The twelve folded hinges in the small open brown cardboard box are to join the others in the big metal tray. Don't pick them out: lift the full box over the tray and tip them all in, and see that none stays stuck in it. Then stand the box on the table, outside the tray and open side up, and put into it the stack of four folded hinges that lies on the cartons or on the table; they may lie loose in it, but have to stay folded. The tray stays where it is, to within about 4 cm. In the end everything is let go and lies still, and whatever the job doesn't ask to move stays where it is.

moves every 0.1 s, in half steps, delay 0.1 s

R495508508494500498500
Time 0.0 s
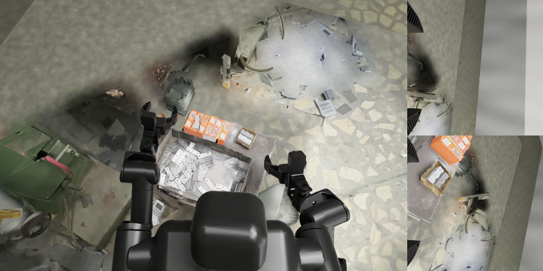C569 R568776341489558580599500514094e589767225 L456775395517525595598499483095e441773253

R489514517488502499500
R478520532484502499500
R473526540482504499500e530506608
R482540551478506496500e536498616
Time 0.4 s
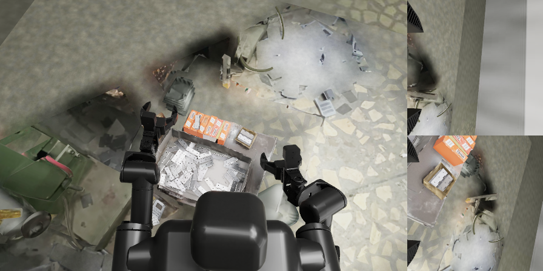C569 R565779344490565576599500513094e587769236 L456775395517525595598499483095e441773253

R474546558476508498500e510498618
R477534546482506499500e506496582
R473534540482504499500
R473538544480506497500
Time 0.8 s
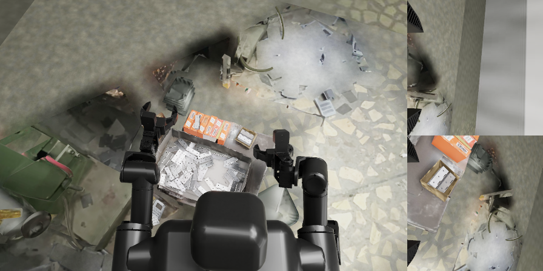C569 R561787354497576565600499507094e590769255 L456775395517525595598499483095e441773253

R472526532486504501500e506490552
R476524530486506501500e519482547
R478534536480508497500
R469540542476510500500
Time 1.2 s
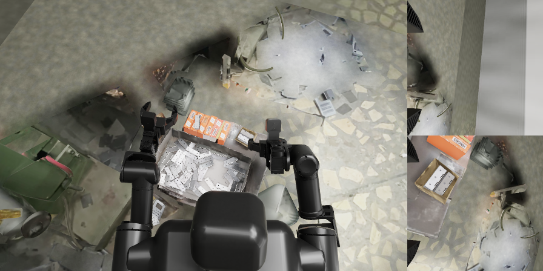C569 R556793362500583555600499502094e589766267 L456775395517525595598499483095e441773253

R469536542478512502500e491474573
R471534540478512502500e513464571
R479532538476512500500
R480532531476514500500
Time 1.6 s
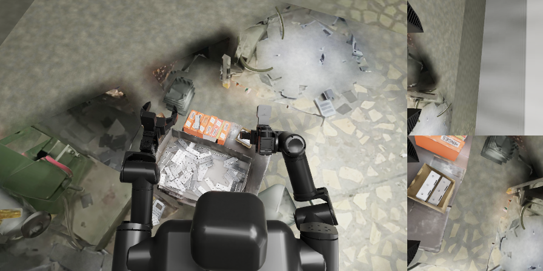C569 R550800370503591541600501492094e588760281 L456775395517525595598499483095e441773253

R484530529478516500500e507454566
R488532523478516502500
R489532519476516502500
R489532511476518504500e485466545
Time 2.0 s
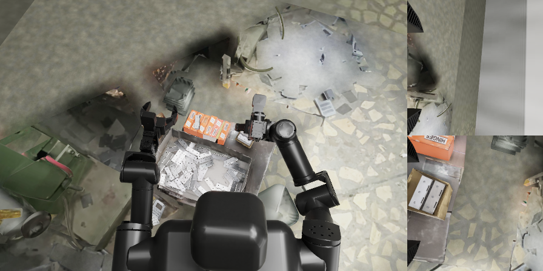C569 R547806374505597525598500481094e587753293 L456775395517525595598499483095e441773253

R495530508478518504500
R500520502486510501500
R498518498486512503500
R496518496484516505500e500476524
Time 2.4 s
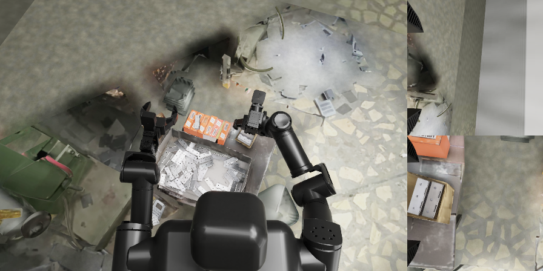C569 R546811375504599513596500471094e584748299 L456775395517525595598499483095e441773253

R498514498486512503500e508474522
R506512500488510501500
R502514498486514505500
R500514496486514505500
